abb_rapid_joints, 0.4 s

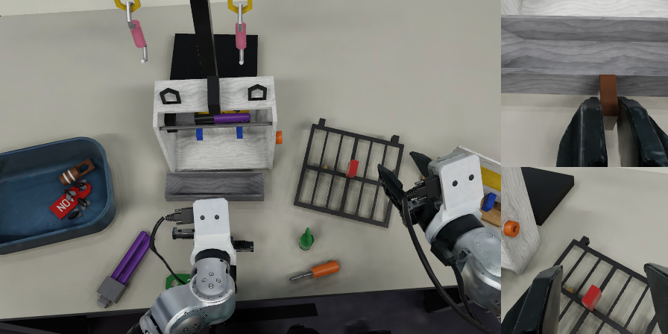R joints -54 -113 84 -37 92 -22 -10, 293 -203 183, 89 29 -36, 30 -95 0, 43. L joints -17 17 -41 -19 -44 34 59, 301 46 31, 86 -3 -50, -5 -100 -3, 8. Camera 64 3 709, 41 -2 -91, -6 -100 0
T_ROB_R: MoveAbsJ [-53.5,-113.1,83.7,-37.1,92.1,-22.5,-9.7], vmax, fine, tool0;
T_ROB_R: g_MoveTo 43.4;
T_ROB_L: MoveAbsJ [-17.5,17.5,-41.2,-18.7,-43.8,33.8,59.1], vmax, fine, tool0;
T_ROB_L: g_MoveTo 7.7;

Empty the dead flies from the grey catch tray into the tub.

T_ROB_R: g_MoveTo 43.5;
T_ROB_L: MoveAbsJ [-17.2,17.1,-43.5,-16.9,-42.1,30.9,55.7], vmax, fine, tool0;
T_ROB_L: g_MoveTo 0.0;
